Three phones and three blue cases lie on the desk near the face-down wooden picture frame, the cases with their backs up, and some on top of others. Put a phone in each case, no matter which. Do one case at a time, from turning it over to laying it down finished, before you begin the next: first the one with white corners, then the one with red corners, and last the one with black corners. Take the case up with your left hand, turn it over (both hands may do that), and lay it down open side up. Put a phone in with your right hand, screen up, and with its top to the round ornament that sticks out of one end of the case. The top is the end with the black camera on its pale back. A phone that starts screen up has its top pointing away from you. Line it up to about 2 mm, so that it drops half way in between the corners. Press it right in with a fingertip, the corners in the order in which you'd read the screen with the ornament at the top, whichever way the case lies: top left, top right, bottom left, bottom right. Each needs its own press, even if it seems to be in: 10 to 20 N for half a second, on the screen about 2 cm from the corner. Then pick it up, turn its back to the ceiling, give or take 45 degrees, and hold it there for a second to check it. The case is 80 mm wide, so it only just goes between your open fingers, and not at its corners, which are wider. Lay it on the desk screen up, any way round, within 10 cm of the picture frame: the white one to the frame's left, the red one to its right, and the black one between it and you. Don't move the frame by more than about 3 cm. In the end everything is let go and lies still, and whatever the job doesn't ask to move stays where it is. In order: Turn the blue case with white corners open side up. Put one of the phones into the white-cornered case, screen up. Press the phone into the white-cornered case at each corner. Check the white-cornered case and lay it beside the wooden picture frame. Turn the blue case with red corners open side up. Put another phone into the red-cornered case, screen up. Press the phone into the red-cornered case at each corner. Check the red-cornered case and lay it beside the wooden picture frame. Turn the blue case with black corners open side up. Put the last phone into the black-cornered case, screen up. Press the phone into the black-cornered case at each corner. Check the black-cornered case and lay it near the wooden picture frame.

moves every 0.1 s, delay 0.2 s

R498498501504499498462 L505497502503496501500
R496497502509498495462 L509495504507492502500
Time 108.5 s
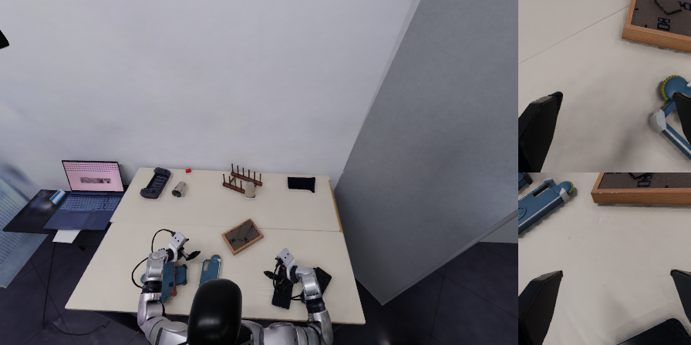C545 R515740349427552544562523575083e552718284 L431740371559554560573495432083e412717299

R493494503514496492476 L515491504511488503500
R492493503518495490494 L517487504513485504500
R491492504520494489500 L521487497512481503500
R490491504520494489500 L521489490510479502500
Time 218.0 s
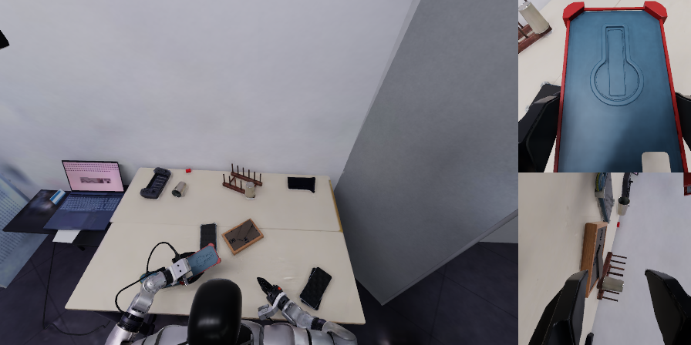C545 R503737332431521570476403506044e562698276 L445722345571542557546534418079e401707274

R496501493510497496500 L519504501506521505490
R496500493510497496500 L519505501506521505490
R496501493510497495500 L520507500506520505490
R496501493510498495500 L520508499506520505490
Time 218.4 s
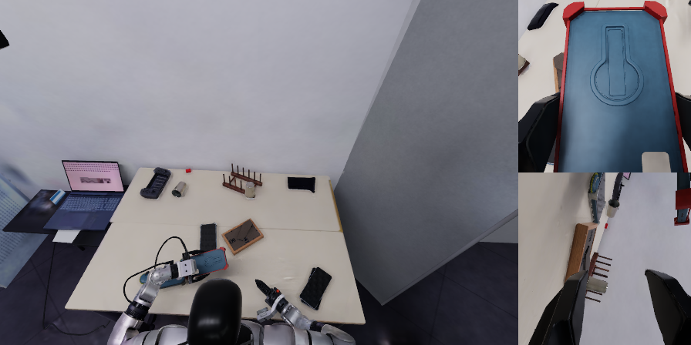C545 R501736331430516570472404493044e562701275 L453723345582542540521543412079e402709282

R496501493511498496500 L520510499506521505490
R496500493511497496500 L519512500506521505490
R496500493510497496500 L519514501506521505490
R496501493510497496500 L519515500506521505490
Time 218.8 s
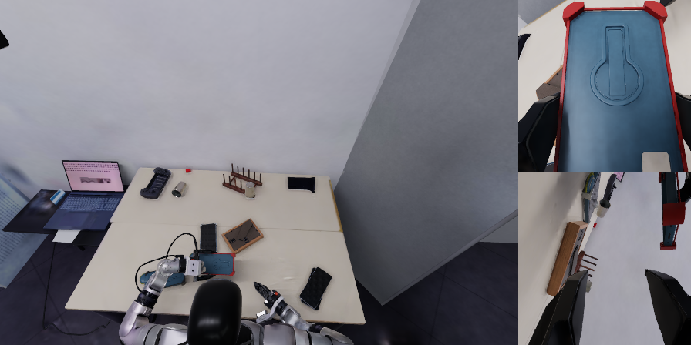C545 R500736329429510570467408480044e561703274 L461725344588544521495550414079e405712291

R495501493510497496500 L519515501507521505490
R496501493509497496500 L518514501506519505490
R497501494506498497500 L512510501504513503490
R497501494504499498500e498504494 L509508501504511503490
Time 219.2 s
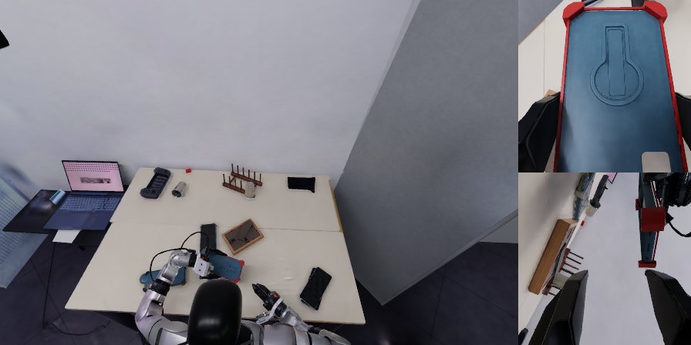C545 R499735328427505568463413467044e560705273 L469730344588547500471555422079e412715300

R497501495503499499500 L509506501504511502490
R498500496503499498500 L510504502505510502490e509492516
R498500497503499498500 L508504502504508501490e506490514
R498501497 L506501501502506500490
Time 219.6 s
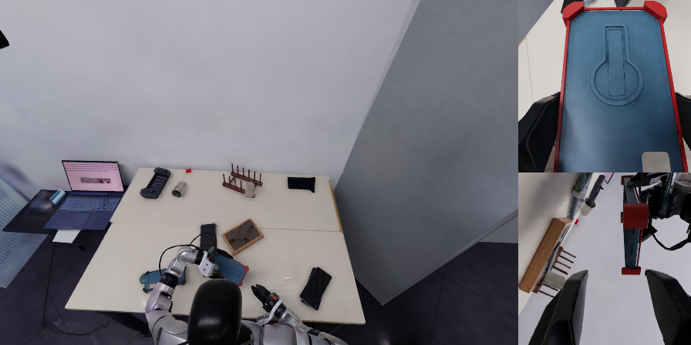C545 R498735327427502568462416462044e559707272 L473734344585551489458557429079e417716306

R498501497502499499500 L508498502502505499490
R498501496 L509498502503506499490
R498501496503499499500 L509499502503507500490
R498500496503499499500 L507500503503507500490
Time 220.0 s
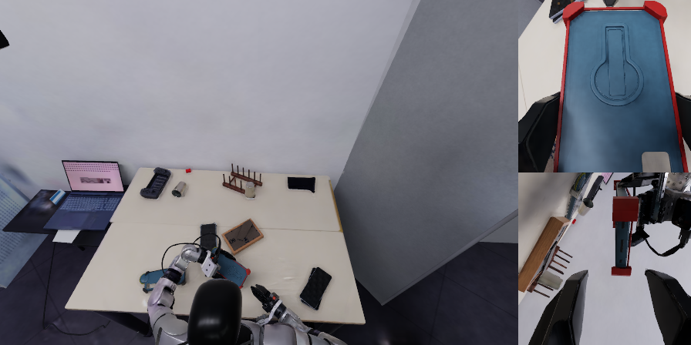C545 R498735327426502567461418459044e559707271 L475736343583553484451557434079e419714309

R498501496 L504499503503504500490e504491509
R498501496 L502497503e500492505
R499501497 L502495502
R499502497 L504493503
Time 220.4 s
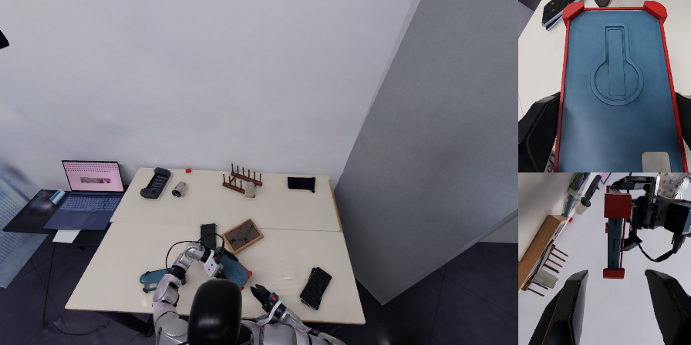C545 R498735326426500567460420456044e559708271 L476737343581555479446557439079e422713312

R499502497 L503493503
R499501497 L503493503
R499500498 L503494503
L502496502
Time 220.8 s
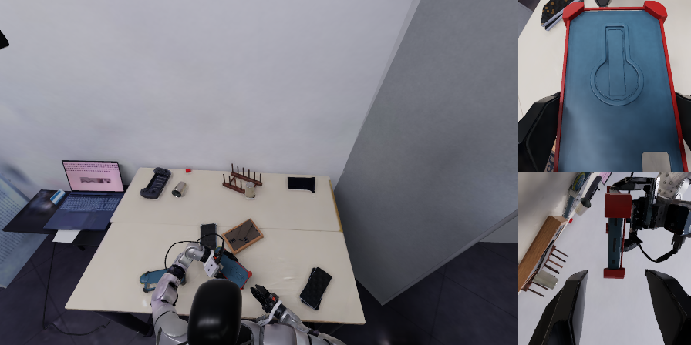C545 R498735326426501567460420456044e559708271 L476737343581554479446558439079e422712312

L501498501
hold
hold
R492499506499500501500
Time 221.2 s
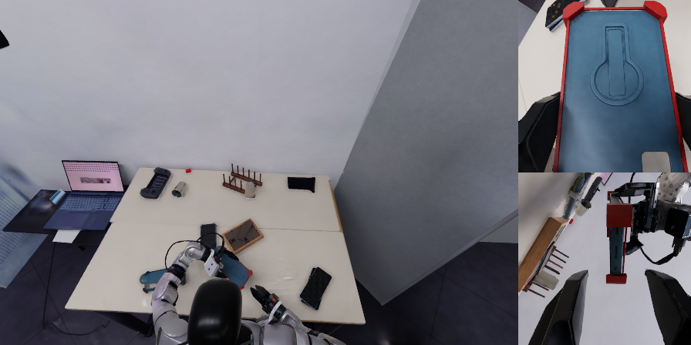C545 R497735326425501567460419456044e559708271 L477736344582554480447559439079e422712312

R484499511
R486500509
R488501508
R489501509
R487500510
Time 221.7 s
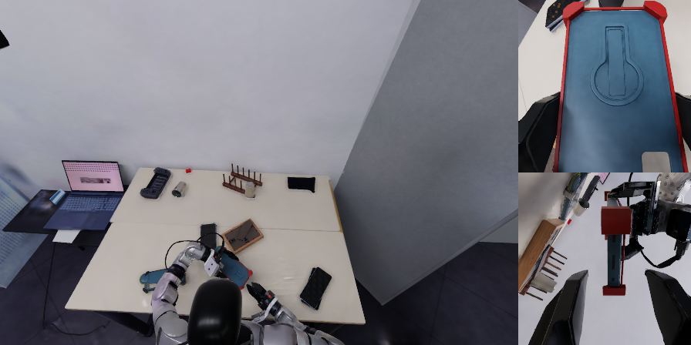C545 R493735329426500567461419457044e558711273 L477736344582554480447559439079e422712312

R490502508499500500500
R494502506
R495502505
R495501506
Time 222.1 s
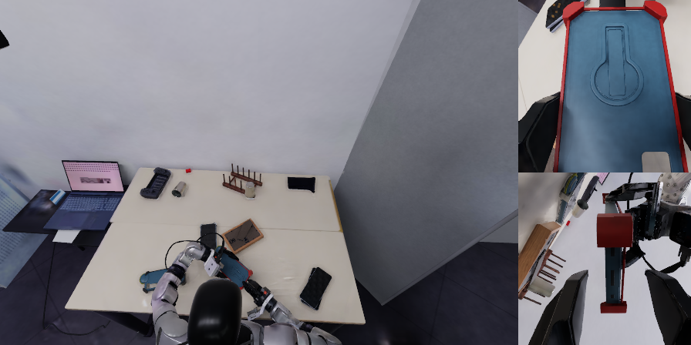C545 R489735331425500567462418457044e556714275 L477736344582553480447559440079e422712312

R493501507
R494501507
R495502506
R497501504
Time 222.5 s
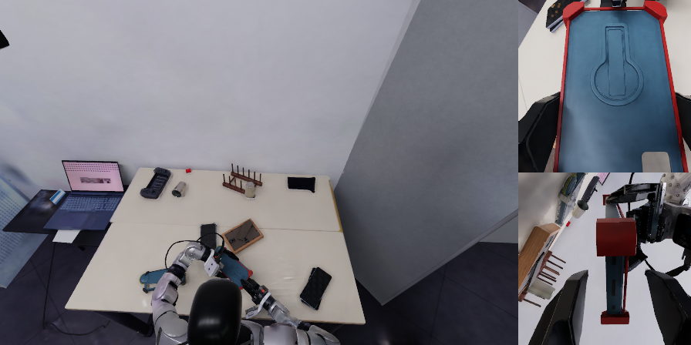C545 R487735333425500567462418457044e555715277 L477736344582553480447559440079e422712312

R498501502
R499500501500500499460
R499500501500499500460
R500499501500499500470
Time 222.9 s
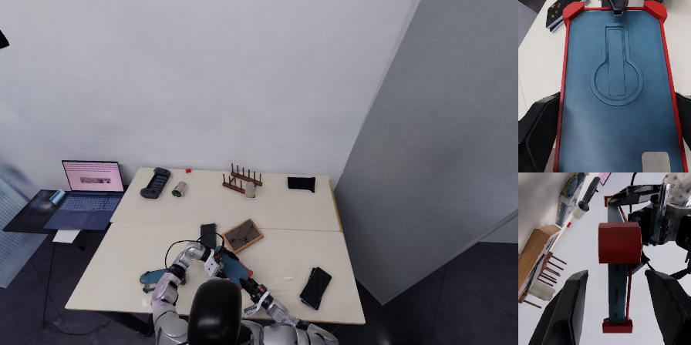C545 R487735334425501567461418458037e554716278 L477736344582553480447559439079e422712312

R500500502500500500487
R500500502500500500487
R500500501500500500487
hold
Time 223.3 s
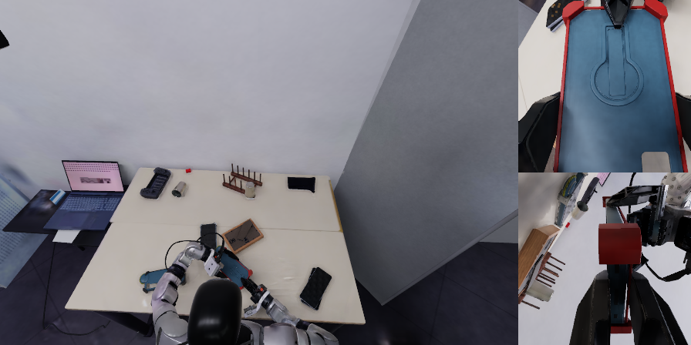C545 R486735334425500566462418457013e554716278 L477736344582553480447559439079e422712312

hold
hold
hold
L500500500500500500514
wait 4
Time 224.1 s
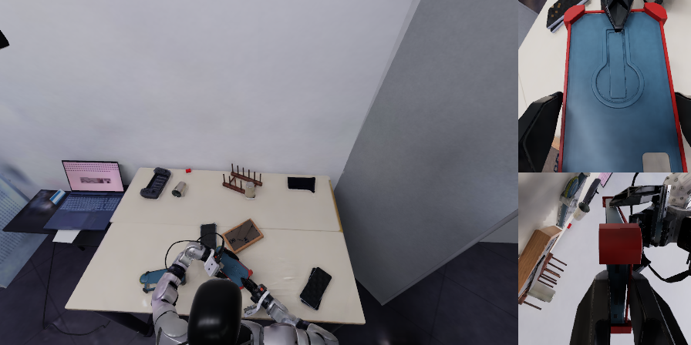C545 R486735334425501566461418458013e554716278 L477736344582553480447559440082e422712312

hold
L494492498
L489486496
L489486495
L491488495498501500500
L491490495e489488498
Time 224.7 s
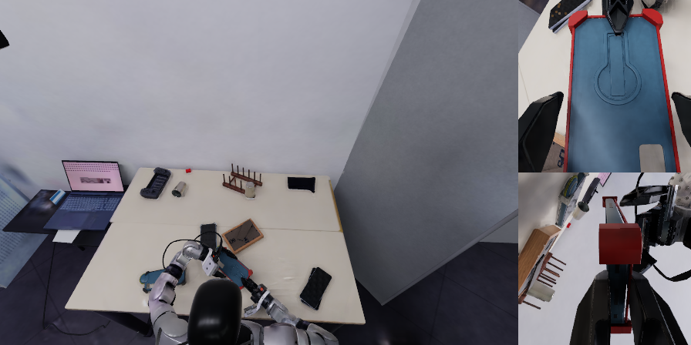C545 R486735334425501566461418457013e554716278 L475733343582554481447560440082e419710312

L491491496e489486498
L493494496
L496495496
L495494498
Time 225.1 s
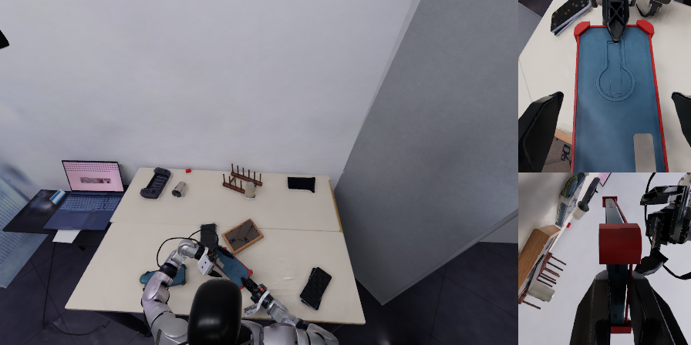C545 R486735334425501566461418457013e554716278 L472729342582554479446559439082e416707311

L494494498499499500500
L493495498
R500500500483500514490 L495497499e495490499
R500500500466500529490 L496499500e496491501
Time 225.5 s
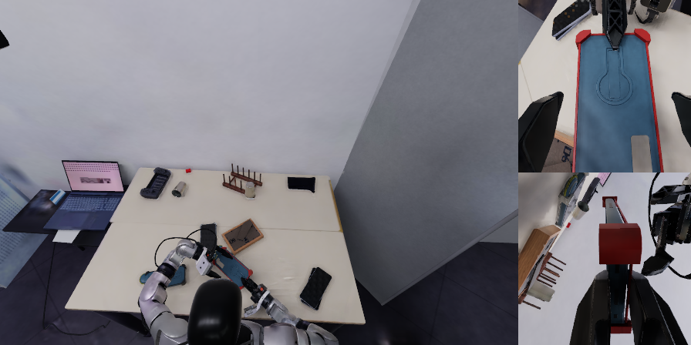C545 R486735334425501566461418457013e554716278 L471727341582553479446559439082e414705310

R500501500453500539490 L498501500
R500501500451500542490 L498502500
R500499500451500543490 L497501502
R500498501451500543490 L497501502
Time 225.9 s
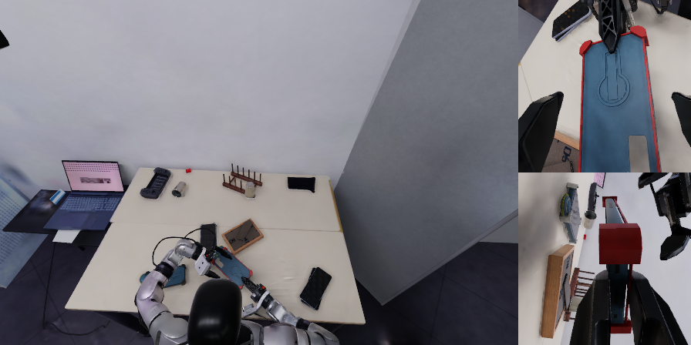C545 R486735334425501567492401493013e555715278 L471726340582553478446558439082e413703310

R501499501451500542490 L498501501
R502499501451500542490
R501499501451500543490 Le499494501
R501498501451500544490 Le499493502
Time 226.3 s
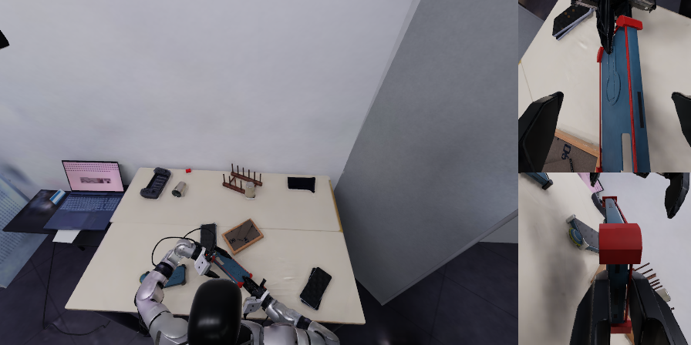C545 R486735334425502566540422548013e555715278 L470726341582553479447558439082e413703310

R501498501451501544490
R501499500451501544490
R501499500451501544490
R501498500451500544490
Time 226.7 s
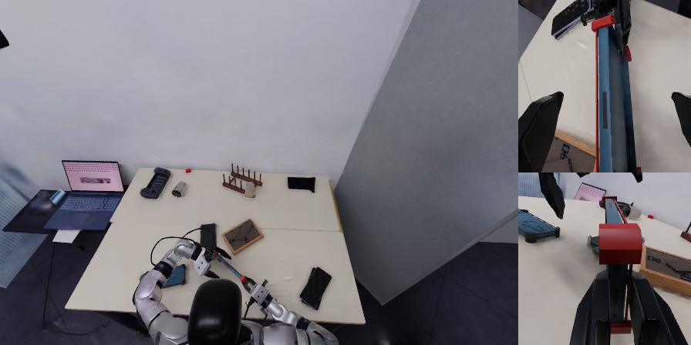C545 R486735334425503566565489575013e554716278 L470726341582553479446558439082e413701311

R501498500451500544490
R501499500451500543490
R500499499468501528490
R501499500485501513490
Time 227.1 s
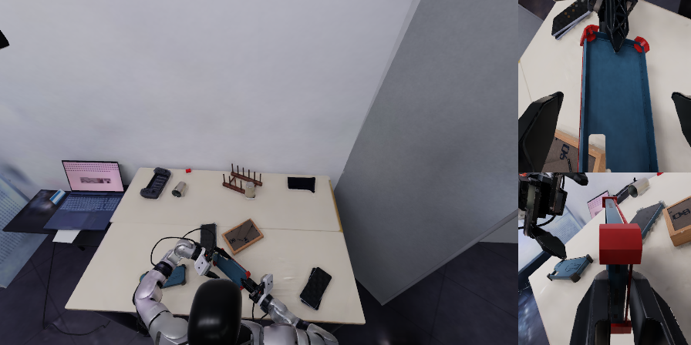C545 R486735335424502565552563558013e554716278 L470726341582553479447558438082e413701311

R501497500498500504490
R501497500
R501498500
R501499500
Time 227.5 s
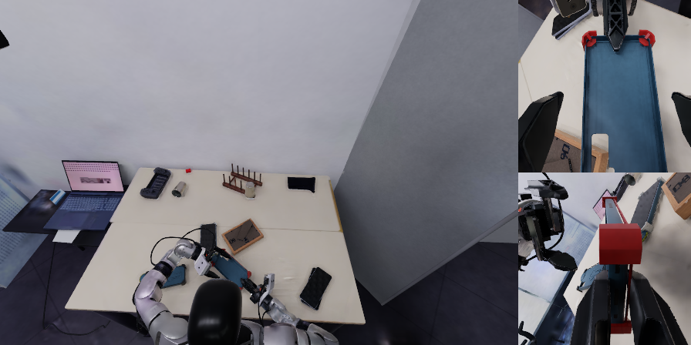C545 R486736334425502566539582542013e554716277 L470726341582553479447558439082e413701311

R502499501
R502500501
hold
hold
